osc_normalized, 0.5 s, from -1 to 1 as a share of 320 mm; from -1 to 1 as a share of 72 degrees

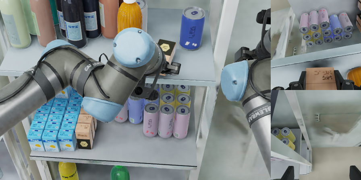R 375 -342 442, 50 -1 -87, -2 -100 0, 88. L 320 -61 464, 62 -15 -77, 24 97 0, 48. Camera -419 -55 1145, 69 5 -72, 7 -100 0

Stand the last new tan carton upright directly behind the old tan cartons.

[0.000, 0.000, 0.000, 0.000, 0.000, 0.000, -1.00, -0.025, 0.009, 0.016, -0.015, 0.006, 0.007, 0.32]
